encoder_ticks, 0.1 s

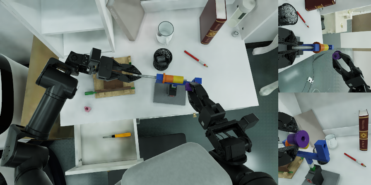R joints 42 -15 6 -162 -104 -12 -50, 348 -167 278, 84 24 -48, -51 8 -86, 30. L joints -39 39 -41 -89 30 11 -74, 429 20 230, -20 -92 -34, -98 21 0, 10. Camera 201 41 1003, 20 -2 -98, -10 -99 0
2529,1872,2115,200,870,1911,1476,30,1608,2495,1580,1032,2388,2171,1207,10

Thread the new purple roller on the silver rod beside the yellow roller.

2499,1859,2123,210,863,1883,1462,0,1608,2495,1580,1032,2388,2171,1207,0
